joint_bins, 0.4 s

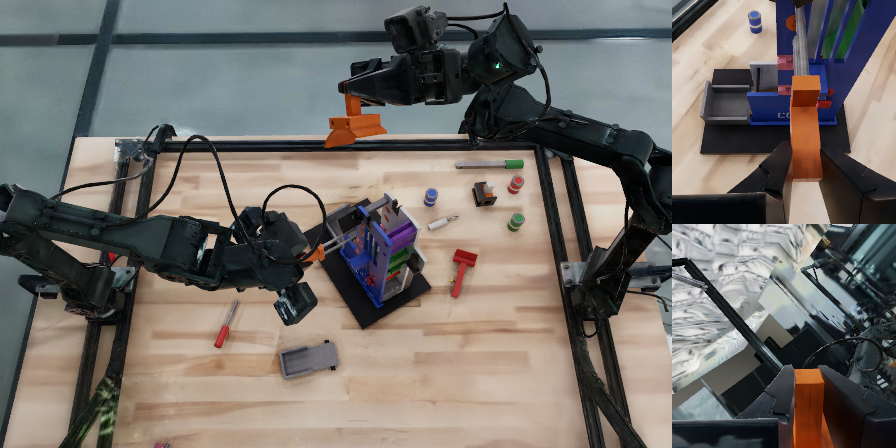R joints -30 98 88 43 -51 75, 112 -3 524, -40 84 36, 50 53 -68, 13. L joints -10 86 71 -40 -26 -32, 10 71 227, 35 -60 -72, -86 -52 1, 13. Camera -310 11 1041, 43 1 -90, 0 -100 -1

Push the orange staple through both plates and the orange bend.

118 139 117 127 114 130 0 128 128 128 128 128 128 0
